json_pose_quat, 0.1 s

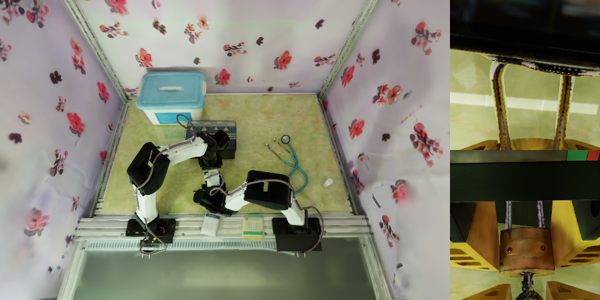R 234 50 42, 95 11 -29, 14 -99 7, 15. L 266 55 41, 8 -3 -100, 13 -99 4, 29. Camera -165 -3 950, 50 -1 -87, -1 -100 0
{"right": {"position": [0.234, 0.050, 0.042], "rotation": [0.012, -0.800, -0.076, -0.595], "gripper": 0.015}, "left": {"position": [0.266, 0.055, 0.041], "rotation": [0.018, 0.997, 0.064, 0.040], "gripper": 0.029}}

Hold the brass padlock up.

{"right": {"position": [0.241, 0.047, 0.050], "rotation": [0.089, -0.796, -0.028, -0.597], "gripper": 0.009}, "left": {"position": [0.258, 0.056, 0.038], "rotation": [0.031, 0.998, 0.057, 0.024], "gripper": 0.016}}
